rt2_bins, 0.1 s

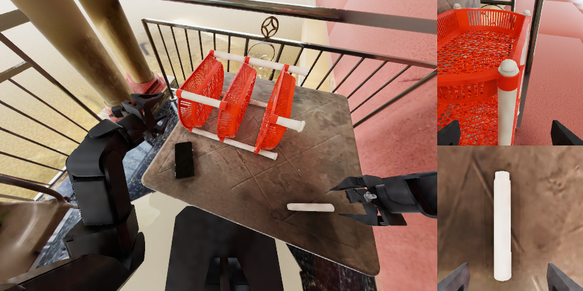R 264 -311 117, 4 33 -94, 100 -2 4, 59. L 522 194 225, 85 -51 -15, 17 -2 99, 68. Base. Camera 216 24 511, 50 1 -87, 0 -100 -1

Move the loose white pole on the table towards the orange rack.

0 128 129 125 128 128 128 101 128 128 128 128 128 128 81 128 128 128
